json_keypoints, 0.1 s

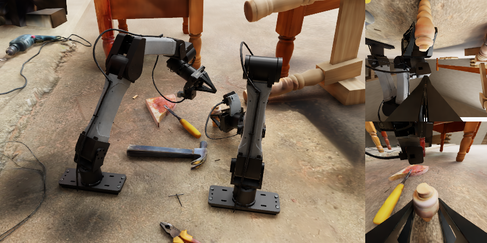R 361 -122 58, 61 76 -21, 78 -63 -1, 42. L 371 -100 157, -29 -86 -42, 95 -32 0, 0. Camera -617 -170 697, 81 15 -57, 17 -98 -1
{"right": {"points": [287.6, -212.9, 84.1, 337.2, -102.1, 58.9, 385.5, -141.5, 58.1]}, "left": {"points": [406.6, 3.0, 208.1, 380.9, -103.2, 157.4, 362.0, -96.8, 157.4]}}

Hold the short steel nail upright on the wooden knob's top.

{"right": {"points": [287.5, -212.9, 84.0, 353.6, -115.5, 58.6, 369.1, -128.1, 58.4]}, "left": {"points": [395.1, 21.0, 224.8, 369.0, -74.5, 156.2, 350.6, -66.9, 155.6]}}
